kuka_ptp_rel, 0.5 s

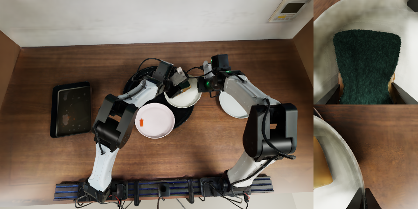R joints 2 112 76 -32 -9 1, 444 -199 55, 36 17 -92, 10 -98 -15, 3. L joints -31 133 94 -15 24 24, 451 -92 32, 25 -62 -74, -88 -46 8, 49. Camera 70 27 794, 36 -1 -93, -3 -100 0

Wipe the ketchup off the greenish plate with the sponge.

R: GRIP(0.0)
L: PTP_REL {A1 -1.92, A2 -6.57, A3 -12.57, A4 6.55, A5 -1.27, A6 -1.78}
L: GRIP(42.8)
